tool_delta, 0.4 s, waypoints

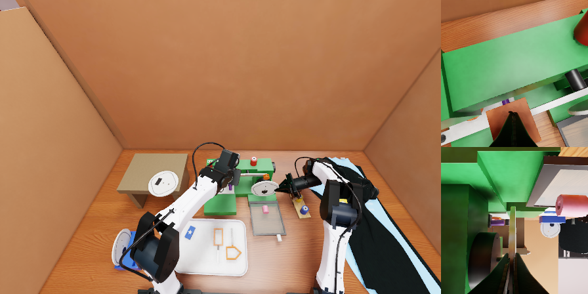R 246 753 448, -88 47 1, 0 1 -100, 5. L 27 647 471, 24 74 63, 94 -1 -35, 0. Camera 863, -2 71 70, 100 3 0

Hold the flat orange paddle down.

R499486503499500500495 L488497510501496500500
